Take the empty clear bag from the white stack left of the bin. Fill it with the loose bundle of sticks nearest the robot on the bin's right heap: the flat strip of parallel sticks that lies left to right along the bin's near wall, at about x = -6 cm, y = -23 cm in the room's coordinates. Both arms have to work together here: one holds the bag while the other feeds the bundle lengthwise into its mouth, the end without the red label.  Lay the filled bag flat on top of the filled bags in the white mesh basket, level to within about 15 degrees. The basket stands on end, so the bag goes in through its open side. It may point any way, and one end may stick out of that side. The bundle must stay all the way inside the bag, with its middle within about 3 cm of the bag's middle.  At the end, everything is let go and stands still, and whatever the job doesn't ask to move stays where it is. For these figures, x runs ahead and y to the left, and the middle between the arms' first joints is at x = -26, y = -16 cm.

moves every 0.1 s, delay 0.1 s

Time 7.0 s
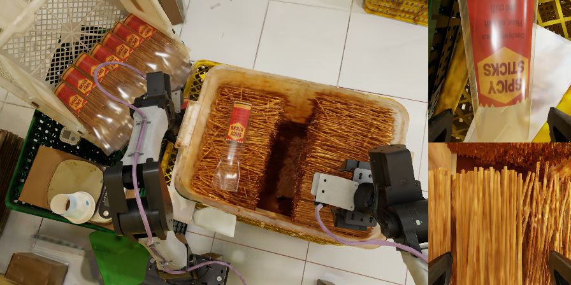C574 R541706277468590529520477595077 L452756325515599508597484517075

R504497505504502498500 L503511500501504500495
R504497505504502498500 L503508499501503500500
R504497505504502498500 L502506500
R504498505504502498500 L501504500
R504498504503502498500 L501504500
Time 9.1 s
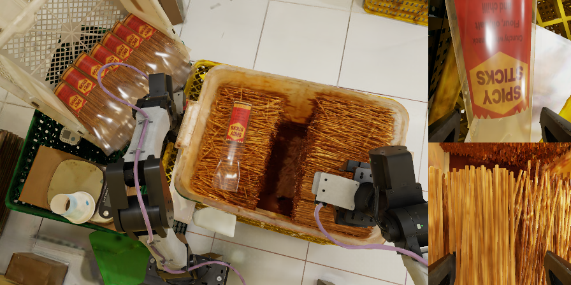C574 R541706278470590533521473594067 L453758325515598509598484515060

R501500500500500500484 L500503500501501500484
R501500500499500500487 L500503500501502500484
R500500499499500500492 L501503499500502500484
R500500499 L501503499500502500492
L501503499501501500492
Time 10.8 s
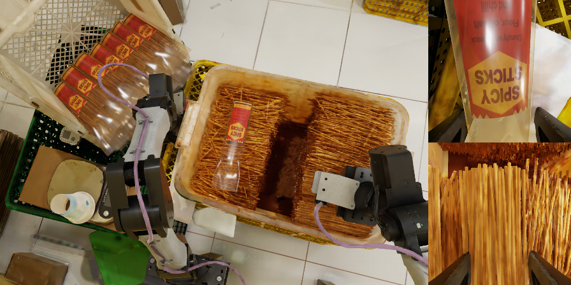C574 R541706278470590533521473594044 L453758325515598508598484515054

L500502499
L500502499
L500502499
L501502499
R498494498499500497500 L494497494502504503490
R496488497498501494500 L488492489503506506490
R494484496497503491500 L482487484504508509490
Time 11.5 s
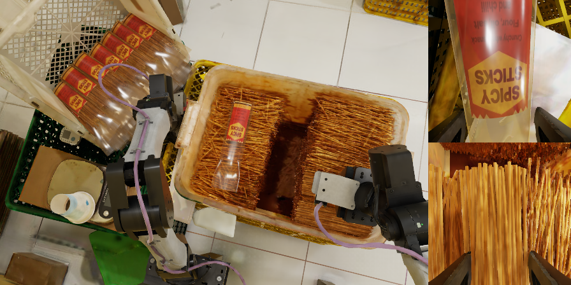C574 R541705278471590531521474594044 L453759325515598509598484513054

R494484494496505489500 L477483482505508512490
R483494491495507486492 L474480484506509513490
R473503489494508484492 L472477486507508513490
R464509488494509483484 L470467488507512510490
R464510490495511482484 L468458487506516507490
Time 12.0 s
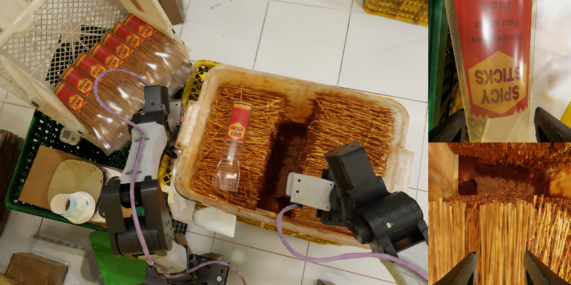C574 R531700276483595527516476596034 L447754318506599513600494502054

R467511493496513482484 L469449486506519505490
R469511493497513482485 L472444486505521504490
R483516494496511483487 L482433491507516502490
R495519494495509484490 L491425495508510500490
R505521493494507485494 L498419496508502498490
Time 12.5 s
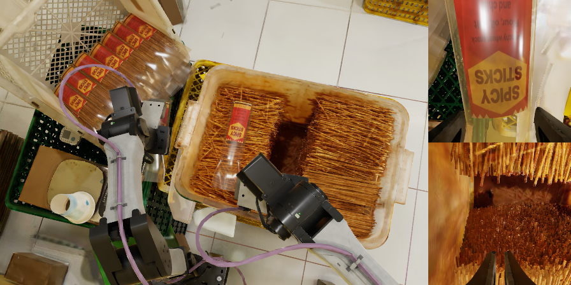C574 R513706273503598519517480597004 L437735314504598519599499484054

R505521493494504486500 L502418495508495497490
R504513495497502490500 L506420493507483493490
R503506497499501494500 L508423491506473489490
R505501498501501496500 L510425491506466486490
R505502498500501496500 L512426491507462484490
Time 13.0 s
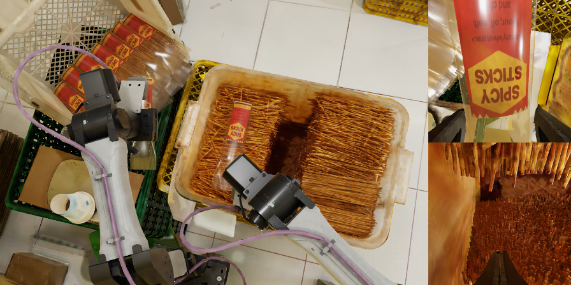C574 R513712271514598513520484597000 L437704317505594533600496496054

R505502498500500496500 L509451490503471487490
R504502498500500496500 L506477490500481490490
R504502498500500496500 L504498491496490494490
R504502498500500496500 L502502495497494496490
R504502498500500496500 L501500498499497498490
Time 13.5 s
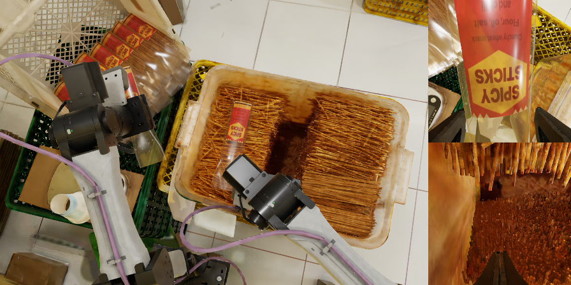C574 R513712271514598513520484597000 L439689315505592539596485523054

R504502498500500496500 L501498499
R504502498500500496500 L500498500
R504502498500500497500 L500498500
R504502498 L500498500
R504503498 L500498500
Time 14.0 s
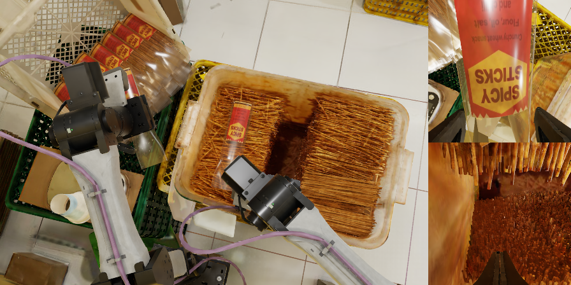C574 R513712271515598514521483596000 L439689314506592538596484524054

R503503498 L500498500
R503503498 L500498500
R504503498 L500498500
R503503498 L500498500
R509503497 L500498500
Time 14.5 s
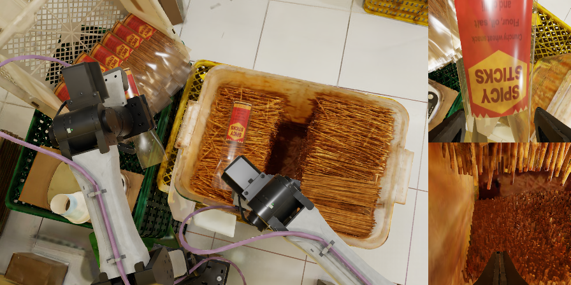C574 R513712271515598514521483596000 L439689314506592538595484525054

R514503495 L500498500
R519503494499499497500 L500498500
R524502492498499497500 L500498500
R527502490497498496500 L500498500
R528502490497498496500 L500498500
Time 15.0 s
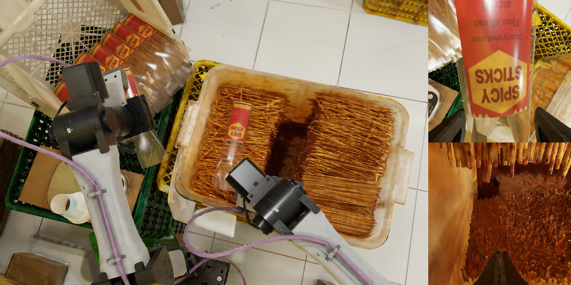C574 R516712271514598516521482596000 L439689314506592538595484525054

R522502491497497496500
R516502493497497497500
R512502494497497497500
R511502494497498497500
R512501496497499497500
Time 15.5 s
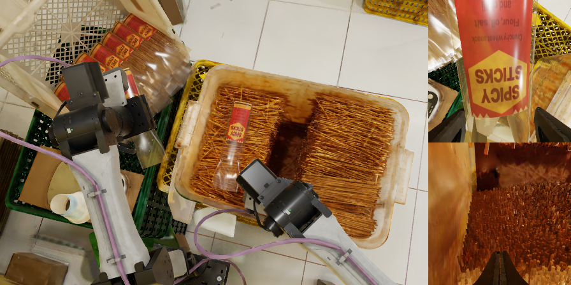C574 R519712270515598516521481596000 L439689314506592538595484525054

R513500498498500497500
R514499500498501497500
R513498502498501497500
R514497504499502497500
R514497506499503497500
R514496505499503496500
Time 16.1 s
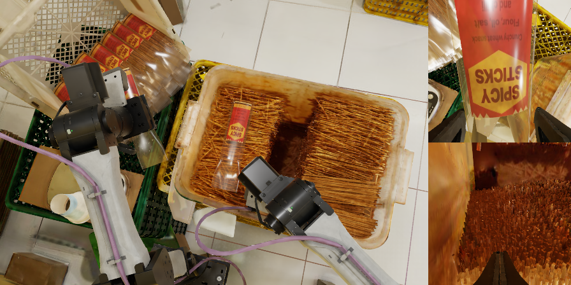C574 R520712271515598515522481596000 L439689314506592538595484525054

R514496506499503496500
R515495506500504496500
R515495506500504496500
R515495506500504496500
R515495506500505496500
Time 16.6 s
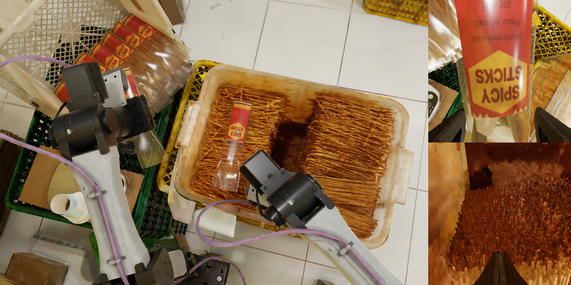C574 R521711273516598515525481595000 L439689314506592538595484525054

R515495506500505496500
R516494506500505497500
R516494506501505497500
R515494506501505497500
R514496503500504496500
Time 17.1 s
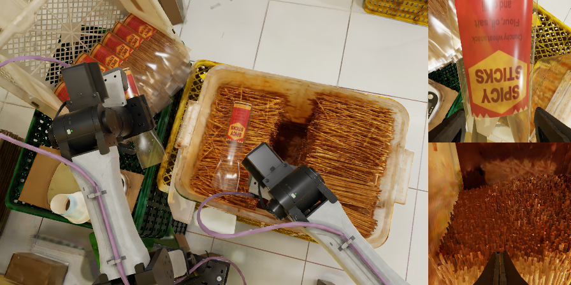C574 R522709276516597516528480594000 L439689314506592538595484525054

R514497502499504496500
R513498500499503496500
R513497500499503497500
R504497501499502497500
R496497503499502497500
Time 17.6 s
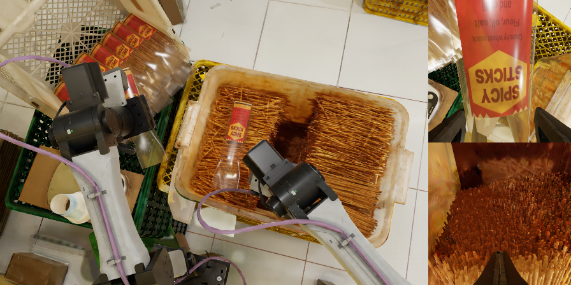C574 R522709277517597516529479593000 L439689314506592538595484525054

R488496505500502498500
R481496506
R485487503504496506500
R494479499505491512500
R508474494505489518514
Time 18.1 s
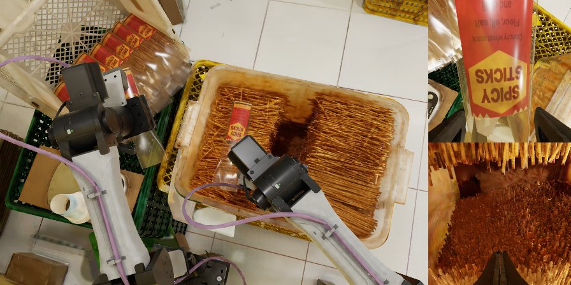C574 R517708280518597517529479593000 L439689314506592538595484525054

R513469491507487524510
R525474487505490526530
R530484483502491525522
R528495481499493521520
R524500481498493517507
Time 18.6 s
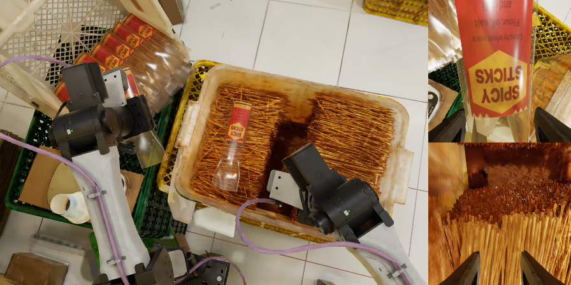C574 R530702272497598518527484595034 L439689314506592538595484525054

R520501482499494515509
R521502481500496513506
R512499487502496511500
R501496494504496508500
R493495500504495507500
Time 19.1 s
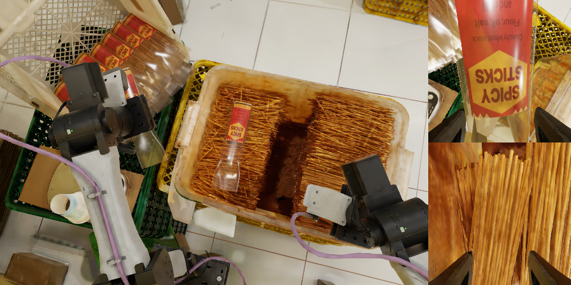C574 R541704265486598513529492595044 L439689314506592538595484525054

R493497502503496506500
R493497502503497505500
R494497502503497505500
R495497503503498505500
R495497502503498505500
R495497503503498505500
R494497502503498504500
R495497503503498504500
R495497503503498504500
R495497503503498504500
R495497503503498504500
R495497503503498504500
R493501503502498505500
R491505503500499505500
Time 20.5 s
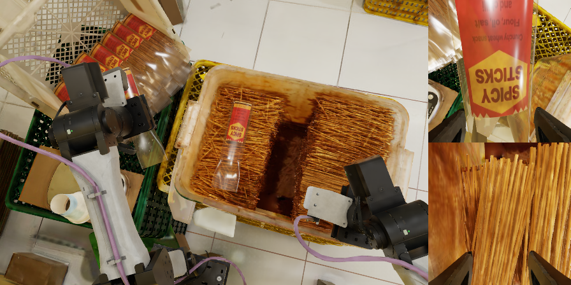C574 R540703265483598513527492596044 L439689314506592538595484525054

R493505501500499504500
R495503501
R496501501
R496500501
R495503501
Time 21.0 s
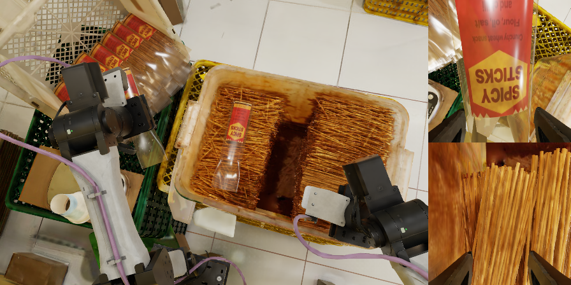C574 R539705265481597513526493596044 L439689314506592538595484525054

R494507502
R493509502
R492509503
R492505503
R491504504
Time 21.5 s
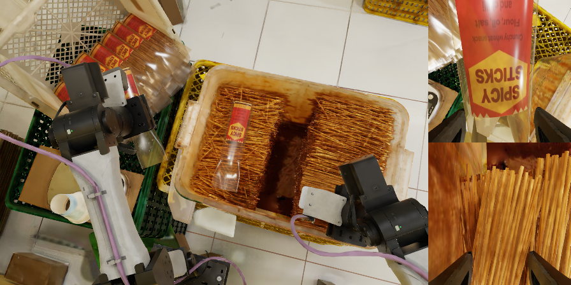C574 R538707265481597512525493597044 L439689314506592538595484525054

R490503504501501501500
R491504503
R492505503501502501500
R494506503501502500500
R496505502
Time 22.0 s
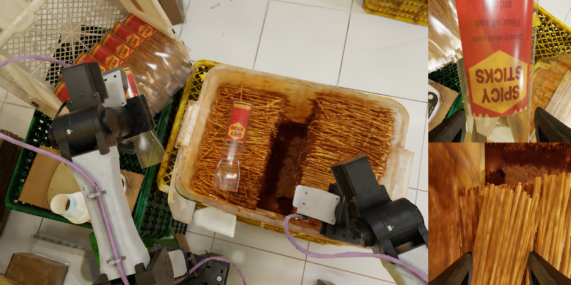C574 R535708267480597514524491597044 L439689314506592538595484525054

R498504501
R499504500
R499503500
R499504500
R499503500
R499503500
R499503500
R499503500
R499503500
R500503499
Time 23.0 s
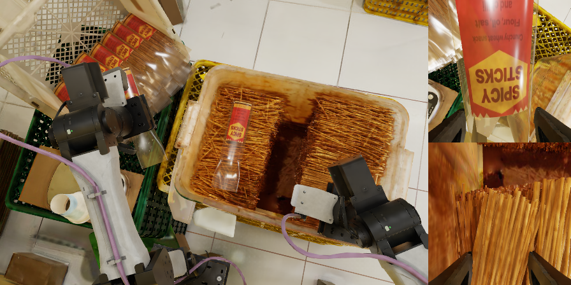C574 R535708267480597515525490596044 L439689314506592538595484525054

R500503499
R500502499
R500502498
R500502498
R500502498499500500492 L515499495500489495490
R500502498499500500492 L529498490500478490490
R501502498499500500484 L541497484500468486490
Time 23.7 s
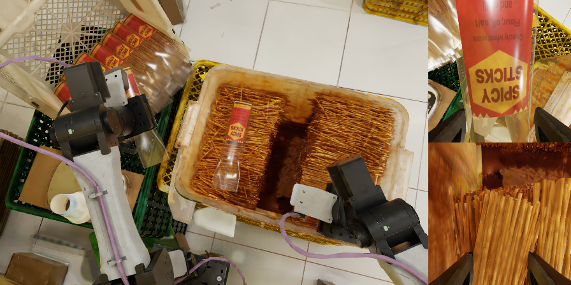C574 R534708267480597516526490596042 L441688314506592539594482528054

R501502498499500500492 L542498480500462483490
R501502498499500500492 L541500480500459482490
R501502498499500500492 L540502481501458481490
R500495501502500499490 L538504483502461483490
R499489503505500499490 L535504485503464484490
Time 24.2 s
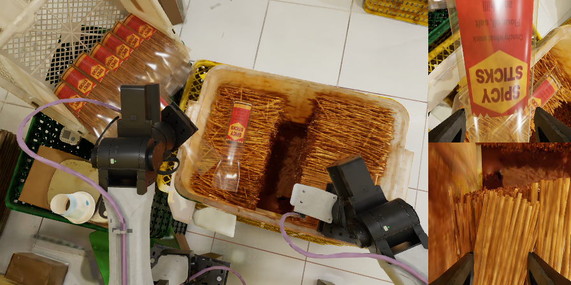C574 R534708267480597516526490596041 L462686306511589544574463556054

R499483505507500498490 L532505487505468486490
R499476508510500498490 L531505489506470487490
R499465512512499497490 L530505489507472488490
R500458515514499497490 L530504491508472489490
R501454517514498496490 L522504494507476491490
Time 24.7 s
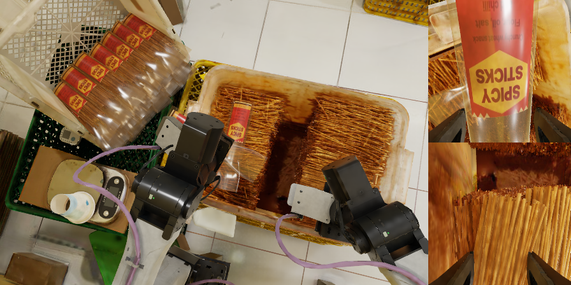C574 R533701270482595524524481595041 L482686297514583554546446570054

R503455517513498494490 L513504498505478494490
R504457517512497493490 L505505502504482497490
R504457516512497492490 L502505502503486499490
R502469513509497493490 L504507501501490501490
R499480510507497494490 L504508501500493502490
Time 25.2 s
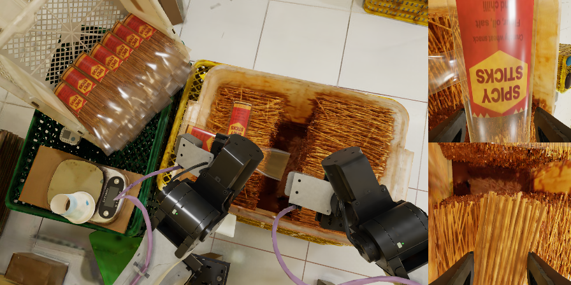C574 R532687276485592536522467592041 L489685295513579560531439573054

R498493507504498496490 L501509503499494503490
R497498507503499497490 L498508503499495503490
R498496506504499498490 L496506503499496504490
R499494506504499499490 L496506503500497504490
R500493505504500500490 L496506502500498504490
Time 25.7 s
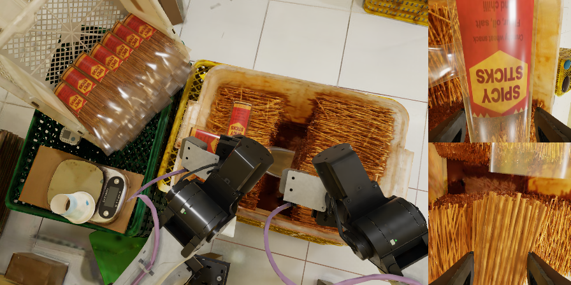C574 R530686277488592537518466592041 L491686295511579560528439574054

R500493506504500500490 L495505502500498504490
R500493506504500500490 L495506502499498504490
R500493506504500500490 L495506502499498503490
R500493506504500500490 L496505502499498503490
R500493506504500500490 L495506502499498503490
R500493505504500500490 L496505502499498503490
R500493505504499500490 L496506502499498503490
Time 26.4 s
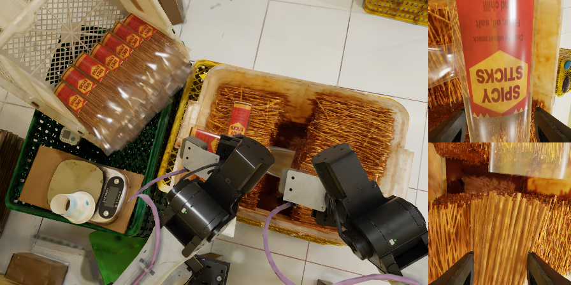C574 R531686278489592538518465592041 L491686295511579561528439574054

R500495503503499500490 L496506502499498503490
R499496502 L495506502499498503490
R499496502 L496506502499498503490
R499496502 L496506502499498503490
R499496501 L496505502499498503490
R499496502 L496505502499498503490
R499496502 L496506502499498503490
R499496502 L496506502499498503490
R499496501 L496506502499498503490
R499496501 L496506502499498503490
R499497501 L495506502499498503490
R499497501 L496506502499498503490
R499497501 L496505501499498503490
R499497501 L497505501499499503490
R499497501 L496505501499499503490
R499498501 L496505501499499503490
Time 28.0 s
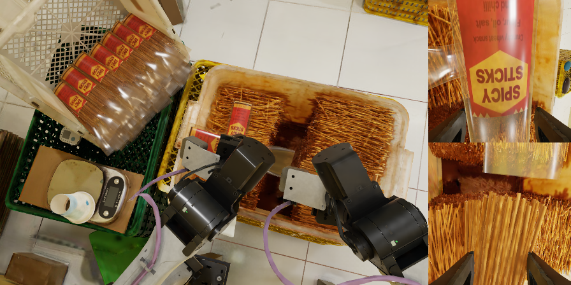C574 R531685278489591540518463591041 L491686295510579561528439574054

R499498501 L497505500499499503490
L497505500499499503490
L497505500499499503490
L496505501499499503490
L496505501
L496505500
L497505500
L497505500
L496505500
R499500503499498498490 L497503501499499502490
R498500506497496496490 L498502500500499501490
R495502507496495496490 L498502500
R493505504495496496490 L498502500
R492507500496497498490 L498502500
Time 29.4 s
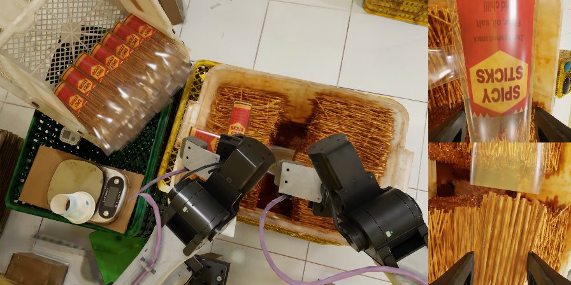C574 R528683282489591540514462591041 L491686295510579561528439574054

R490505499497498499490 L498502500
R489504499498498501490 L498502500
R488503502499499502490 L498502500
R486504504500498506490 L498502500
R484504506501497508490 L498502500
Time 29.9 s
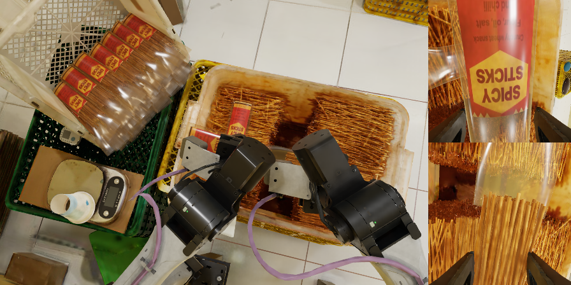C574 R524685283488591538510463592041 L490686295510579561528439574054

R483504505501496510490 L498502500
R488504502500497508490 L499502500
R489502501501497508490
R491500500501497508490
R491500500501496509490
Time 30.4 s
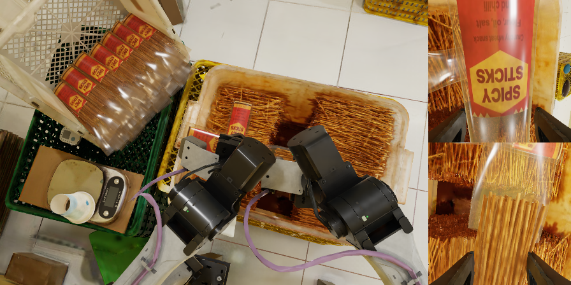C574 R519686286480590539510462592041 L490686296508578562528439574054

R490499501502496509490 L501501499
R490499501502496509490 L501501499
R493499500501497507490 L501501499
R496498500501498506490 L501501499
R498499499500499504490 L501501499
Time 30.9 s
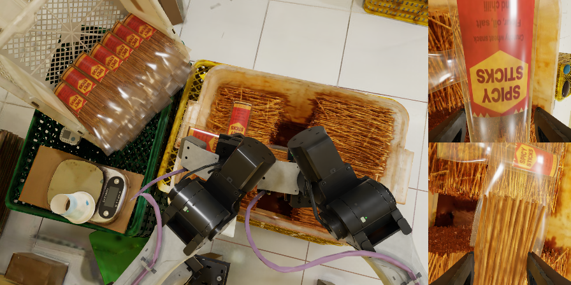C574 R515687286472587540508461592041 L490686296508578562528439574054

R500499498500500503490 L501501499
R501499498500500503490 L501501499
R501499498500500503490 L501501499
R501499498500500503490 L501501499
R500499498500500503490 L501501499
R501499498500500503490
R500498498
R500499499
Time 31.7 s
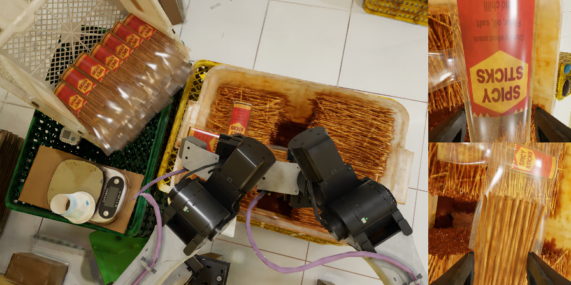C574 R515687286471587540508460591041 L490687296508579561528439574054

hold
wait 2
R500498499500500503522
R500498499500500502522
R499498500500500502516
R499499499
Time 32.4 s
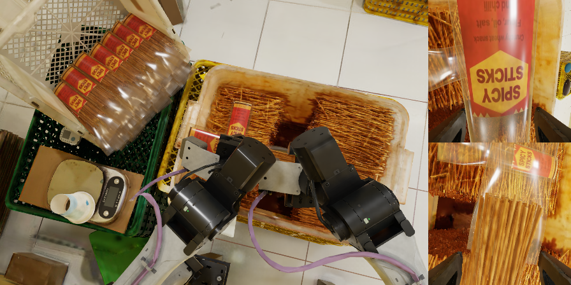C574 R515687287469586541509460591061 L490687295509579560528440575054

hold
R501500498
R513497493498503506500
R525494488498506511500
R536493484499506515492
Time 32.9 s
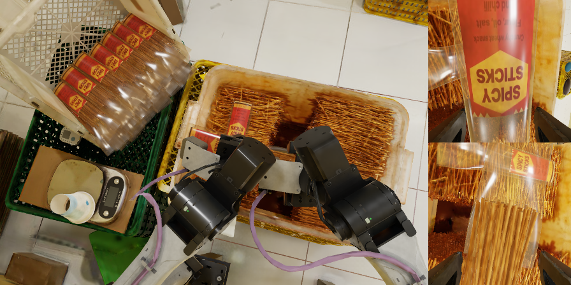C574 R517687286467585541511461591061 L490687295510579560528440575054

R536490482501504517492
R532493482502499516484
R529499484502494515484
R527505487502491513484
R526509488502489513484
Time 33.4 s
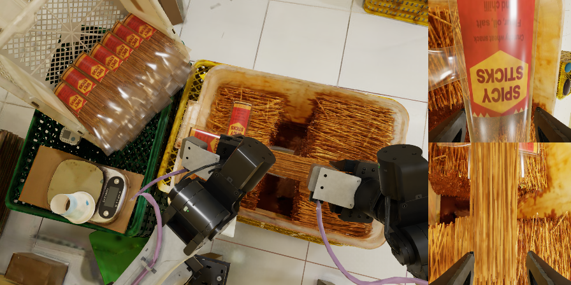C574 R535685281456577546526462589039 L490687295509579561528440575054

R521513490503487512484
R517516493504487512484
R508519497504487511485
R502519500503489509488
R495518504503491507491
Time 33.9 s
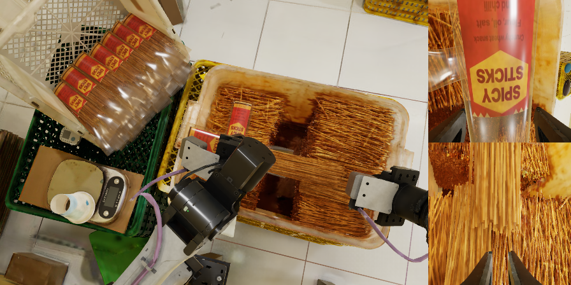C574 R546692280443569544525463589009 L490687295509579561528439574054

R492519507501494505494
R493514506500496503500
R495508504499498503500
R496504501498498502500
R496504499497498502500
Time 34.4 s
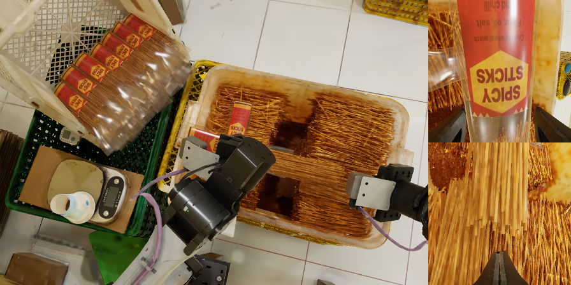C574 R546696282439566545521459589000 L490687295509579561528439574054

R496505497496499502500
R496505497496499502500
R496505497496499503500
R496505496495499503500
R496505496495499502500
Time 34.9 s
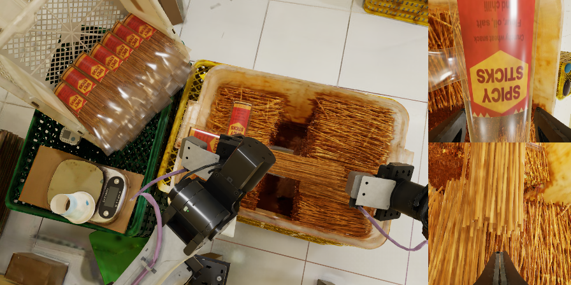C574 R546696283439565545521458588000 L490687295509579561528439574054

R496506496495499502500
R496506496495499502500
R496506496495499502500
R496506496495499502500
R490506496495499502500
R483505497496499503500
R478501498496499504500
R478495501498500504500
R480489504500500504500
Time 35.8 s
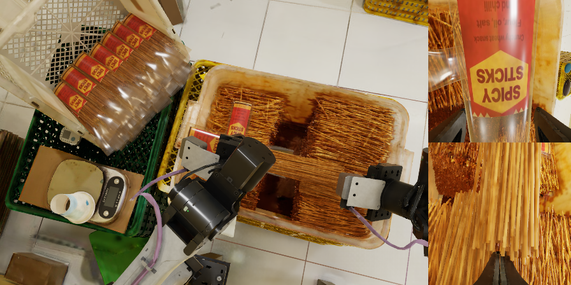C574 R540697282436565541519461590000 L490687295509579561528439574053

R480487505500501504500
R477484506501500505500 L502500499
R474482508502500506500 L502500499
R472481510503500507500 L502500499
R471480511503499508500
